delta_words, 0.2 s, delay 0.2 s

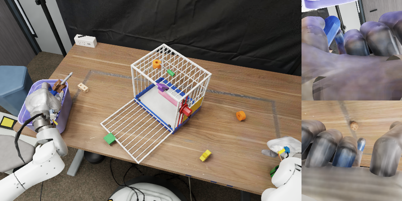R 454 731 312, -10 97 22, -94 -2 -34, 53, tips -51 -138 220, -55 -210 221, -19 -163 137, 1 -168 131, 22 -172 125. L -414 687 549, -12 67 74, -67 -60 43, 22, tips -40 146 213, -42 191 217, -11 152 137, 10 155 132, 31 158 127. Camera 880, 0 80 60, 100 0 0

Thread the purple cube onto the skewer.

R right 67 down 57 near 51 tipnear 5 cw 4 tipright 3 open 2 L left 115 up 14 near 43 tipaway 5 ccw 16 tipleft 7 close 19
